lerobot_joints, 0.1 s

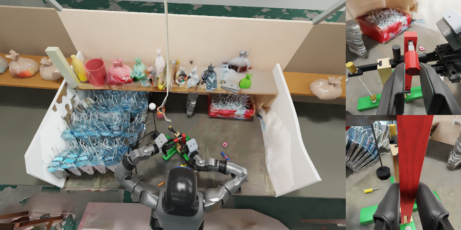R joints -83 -65 67 -40 99 11 -47, 311 1 188, 78 57 -26, 58 -81 -1, 16. L joints -53 69 2 -30 -100 59 4, 277 52 258, 55 -79 -26, -82 -58 0, 16. Camera -134 31 1120, 56 4 -83, 7 -100 1
{"right_j1.pos": -83.3, "right_j2.pos": -65.3, "right_j3.pos": 66.6, "right_j4.pos": -40.2, "right_j5.pos": 99.2, "right_j6.pos": 11.5, "right_j7.pos": -46.6, "right_grip.pos": 19, "left_j1.pos": -52.9, "left_j2.pos": 68.9, "left_j3.pos": 2.3, "left_j4.pos": -30.5, "left_j5.pos": -100.3, "left_j6.pos": 59.3, "left_j7.pos": 3.5, "left_grip.pos": 19}

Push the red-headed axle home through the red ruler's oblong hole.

{"right_j1.pos": -83.3, "right_j2.pos": -65.3, "right_j3.pos": 66.6, "right_j4.pos": -40.2, "right_j5.pos": 99.3, "right_j6.pos": 11.5, "right_j7.pos": -46.6, "right_grip.pos": 1, "left_j1.pos": -54.8, "left_j2.pos": 67.7, "left_j3.pos": -0.1, "left_j4.pos": -30.0, "left_j5.pos": -100.4, "left_j6.pos": 59.0, "left_j7.pos": 5.6, "left_grip.pos": 0}
